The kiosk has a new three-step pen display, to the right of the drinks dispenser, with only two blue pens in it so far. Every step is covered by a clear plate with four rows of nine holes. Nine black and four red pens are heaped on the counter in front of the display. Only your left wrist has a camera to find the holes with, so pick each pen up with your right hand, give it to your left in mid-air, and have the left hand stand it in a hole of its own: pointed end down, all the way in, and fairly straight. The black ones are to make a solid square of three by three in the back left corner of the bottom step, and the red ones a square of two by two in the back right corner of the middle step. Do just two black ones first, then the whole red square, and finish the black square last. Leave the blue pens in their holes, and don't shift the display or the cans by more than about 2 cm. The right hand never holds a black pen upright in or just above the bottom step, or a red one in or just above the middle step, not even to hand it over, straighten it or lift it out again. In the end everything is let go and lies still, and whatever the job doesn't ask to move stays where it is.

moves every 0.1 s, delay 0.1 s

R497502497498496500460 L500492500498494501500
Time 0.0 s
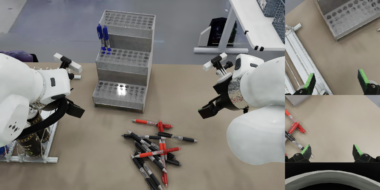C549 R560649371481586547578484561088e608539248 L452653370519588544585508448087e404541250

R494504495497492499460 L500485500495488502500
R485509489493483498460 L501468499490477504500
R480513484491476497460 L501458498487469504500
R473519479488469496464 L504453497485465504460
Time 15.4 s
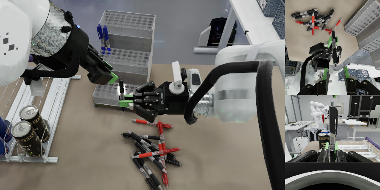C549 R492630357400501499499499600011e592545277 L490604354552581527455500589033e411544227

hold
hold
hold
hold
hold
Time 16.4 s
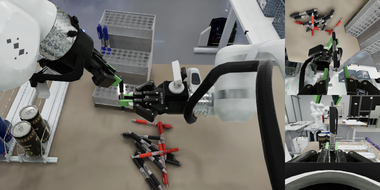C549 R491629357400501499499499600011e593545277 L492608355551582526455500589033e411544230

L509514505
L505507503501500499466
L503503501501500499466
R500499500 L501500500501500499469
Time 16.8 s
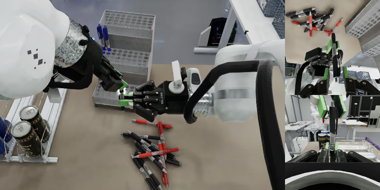C549 R491629357400501499499499600011e593545277 L495613357552581526455500589026e412543234

L500500500501500500479
R500498501499500500514 L501499498500500500484
R501497500499500500514 L501498498500500500484
R506496501500500500514 L501497498500500500484
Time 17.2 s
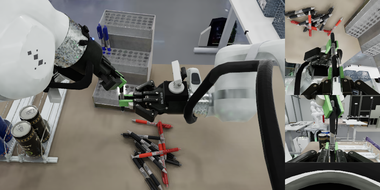C549 R491629357400501499499500600015e593545277 L495613358552581527455499589015e412543234

R512497500500500500505 L500497500
R521501499500500495500 L494501510
R526503498499500491500 L488506518500498500490
R522506498498500480500 L478514535500496500490
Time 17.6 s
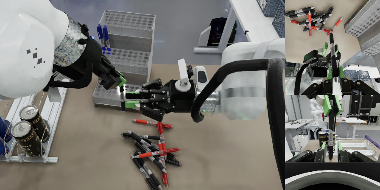C549 R497629358400506499499500600025e596544275 L494612359552581527454500589015e412543236

R516512497498500471500 L474518545500494500490
R510515497498501466500 L470522552500494500490
R509518497497501465500 L470521553501494500490
R511523497497501467500 L473520550501494500490
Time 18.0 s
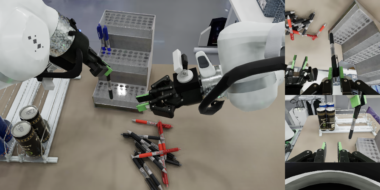C549 R505635357411546499501503600025e603541266 L483621377550581531446500584015e412541249

R511522499497502469500 L478519548501494500490
R511523498498502471500 L493516541501497500490
R510522499498502472500 L504514536500498500490
R510524499498502473500 L511508527
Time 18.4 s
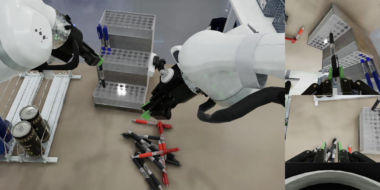C549 R509645356440580499505505600025e601541264 L476629396548581535441500581015e412543266

R512526500499502472500 L510506521
R513530499499502470500 L506503511
R513532500499503468500 L502501505
R511533501499503471500 L499499502
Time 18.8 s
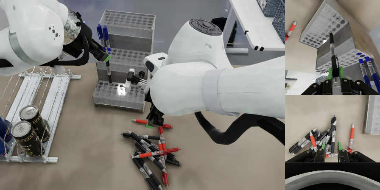C549 R514657356479598498510504599025e593543270 L480631402548581535441500580015e412545275

R509534501500503474500
R505526500500502485500
R502517501500501493500
R503505501
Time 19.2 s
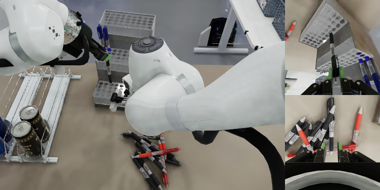C549 R517670356509600498514501599025e583548278 L480631403548581535441500580015e412545275

R503502500
hold
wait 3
R501502500 L501501501501500500490
R501503500 L502501502502500501490
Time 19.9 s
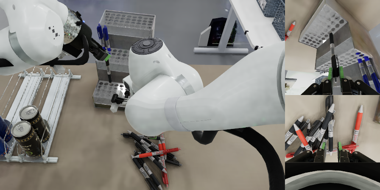C549 R518671356509600498514501599025e582549278 L480631403547581535440500580015e412545275

R500505500 L503502503502500502490
R500506500 L503502504502500502490
R500506500 L502502503
R501506501 L501503502
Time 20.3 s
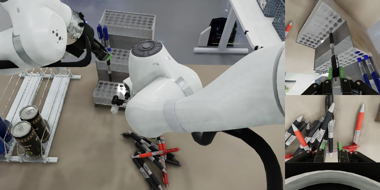C549 R518673356510599498514501599025e581549279 L481632404546581537441496580015e412545276

R501506501 L501505501501500501490
R500506500 L501504501
R500505500 L501506501
R500503500 L500506501
